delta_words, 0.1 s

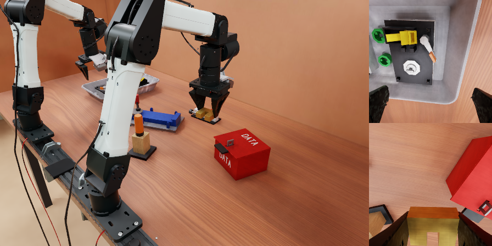R 73 371 723, 2 100 1, 80 -1 -61, 50. L -383 402 1138, 4 99 10, -71 10 -69, 90. Camera 521, 0 50 87, 100 0 0

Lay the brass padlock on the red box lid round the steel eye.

R right 29 up 5 near 16 tipaway 2 cw 9 tipright 1 close 43 L right 0 tipaway 0 open 1
